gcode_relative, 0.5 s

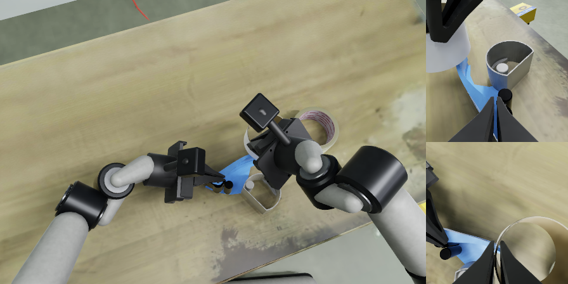R 447 58 111, 43 43 -79, 70 -71 -1, 6. L 403 123 64, -7 -91 -40, -99 10 -4, 3. Camera 252 166 726, 32 -5 -95, -7 -100 4

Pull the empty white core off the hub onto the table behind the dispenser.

T1 G91 G1 X46.0 Y25.8 Z-5.1 A-0.2 B0.0 C-0.1 S0.0
T2 G91 G1 X0.0 Y0.0 Z0.0 A0.0 B0.0 C0.0 S2.6
